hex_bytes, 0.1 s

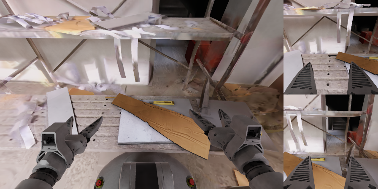R 278 403 299, -1 32 95, 100 0 1, 119. L -242 435 281, -2 38 92, 100 1 2, 119. Base. Camera 629, 0 71 71, 100 0 0

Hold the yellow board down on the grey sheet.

80080080080080080002C80080080080080080003182D7D2800
